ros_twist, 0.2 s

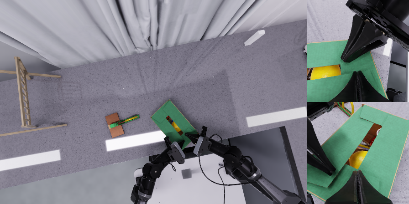R 282 -23 114, 41 65 -63, 85 -53 1, 0. L 254 15 120, 30 -77 -56, -94 -34 -3, 0. Camera 430 129 867, 8 -1 -100, -20 -98 0

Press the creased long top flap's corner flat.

right_twist: {linear: {x: -0.019, y: -0.022, z: 0.045}, angular: {x: -0.01, y: -0.01, z: 0.00}}
right_gripper: {position: 0.000}
left_twist: {linear: {x: -0.001, y: 0.002, z: 0.004}, angular: {x: 0.00, y: -0.01, z: -0.01}}
left_gripper: {position: 0.000}
